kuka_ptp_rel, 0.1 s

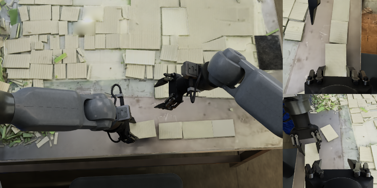R joints 38 28 -83 99 50 -22 -52, 459 -131 142, 3 57 -82, 100 -5 0, 71. L joints -43 -75 105 -104 -91 28 2, 373 -59 39, 4 -37 -93, -99 -11 0, 56. Camera 99 -66 1251, 32 -1 -95, -5 -100 0

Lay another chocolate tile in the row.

R: GRIP(72.1)
L: PTP_REL {A1 -0.24, A2 -1.17, A3 1.07, A4 1.06, A5 1.43, A6 -1.52, A7 2.39}
L: GRIP(44.3)
